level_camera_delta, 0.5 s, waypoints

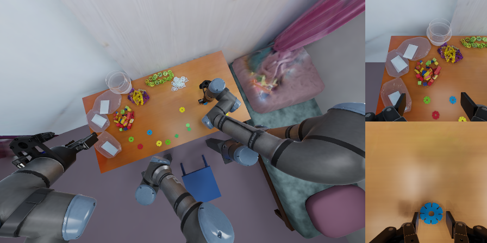R 173 869 239, 0 100 0, 94 0 35, 49. L -401 469 -21, -18 88 44, 93 1 35, 88. Camera 890, -1 100 10, 100 1 0

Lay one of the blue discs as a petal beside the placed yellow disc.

R499510501501500500499
